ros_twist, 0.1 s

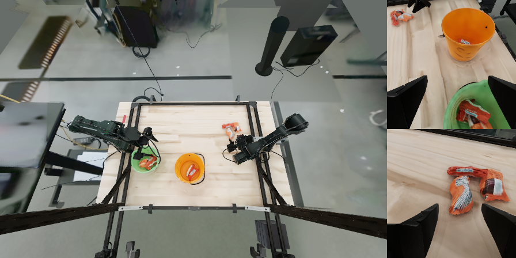R 64 -276 47, 73 34 -59, 42 -91 -1, 57. L -57 218 225, -16 -68 -71, -97 23 0, 79. Camera -287 -14 1044, 39 2 -92, 0 -100 -1

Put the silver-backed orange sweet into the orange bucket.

right_twist: {linear: {x: 0.050, y: 0.010, z: -0.093}, angular: {x: 0.00, y: 0.00, z: 0.00}}
right_gripper: {position: 0.057}
left_twist: {linear: {x: 0.000, y: 0.000, z: 0.000}, angular: {x: 0.00, y: 0.00, z: 0.00}}
left_gripper: {position: 0.080}
